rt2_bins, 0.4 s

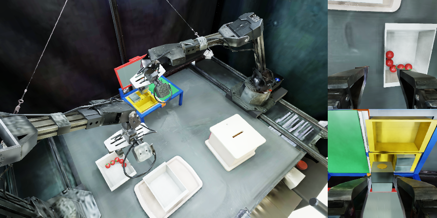R 285 -7 149, 40 2 -92, -8 100 -1, 37. L 81 197 91, 0 18 -98, -5 98 18, 45. Camera -246 265 681, 53 -38 -76, -59 -81 0

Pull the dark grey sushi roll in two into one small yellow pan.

0 128 128 128 128 128 128 255 124 132 123 128 128 128 75
